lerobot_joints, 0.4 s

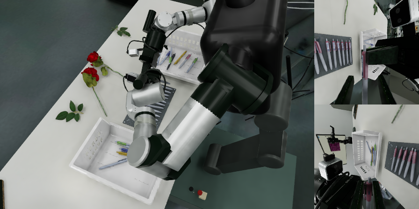R joints -38 -40 30 -99 -90 56 -62, 324 -5 235, 2 85 -53, -2 -53 -85, 14. L joints -41 59 -54 -120 66 28 32, 273 9 234, 17 -80 -58, -2 -59 81, 45. Camera 38 609 1007, 19 -52 -84, -94 -35 0
{"right_j1.pos": -37.7, "right_j2.pos": -40.1, "right_j3.pos": 29.7, "right_j4.pos": -98.6, "right_j5.pos": -90.1, "right_j6.pos": 56.4, "right_j7.pos": -62.4, "right_grip.pos": 17, "left_j1.pos": -40.7, "left_j2.pos": 58.7, "left_j3.pos": -53.9, "left_j4.pos": -120.1, "left_j5.pos": 66.2, "left_j6.pos": 27.5, "left_j7.pos": 31.8, "left_grip.pos": 52}

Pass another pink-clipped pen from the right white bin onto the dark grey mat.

{"right_j1.pos": -37.7, "right_j2.pos": -40.1, "right_j3.pos": 29.6, "right_j4.pos": -98.5, "right_j5.pos": -90.2, "right_j6.pos": 56.4, "right_j7.pos": -62.5, "right_grip.pos": 0, "left_j1.pos": -40.6, "left_j2.pos": 58.7, "left_j3.pos": -54.1, "left_j4.pos": -119.7, "left_j5.pos": 66.6, "left_j6.pos": 27.3, "left_j7.pos": 32.5, "left_grip.pos": 0}
